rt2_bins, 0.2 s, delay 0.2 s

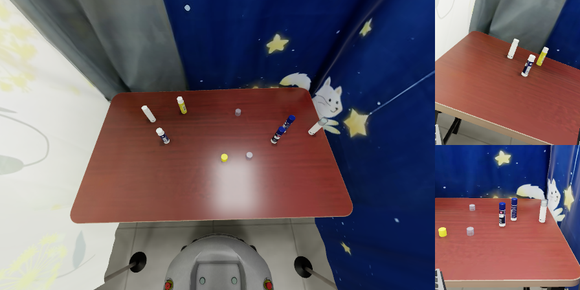R 212 -267 235, 93 -2 -37, 0 -100 3, 119. L 208 262 213, 92 1 -40, 15 -94 32, 119. Base. Camera 451 -19 563, 43 2 -90, -1 -100 -2

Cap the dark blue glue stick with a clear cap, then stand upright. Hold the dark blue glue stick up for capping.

0 128 128 128 128 128 128 2 128 128 128 128 128 128 2 136 129 128
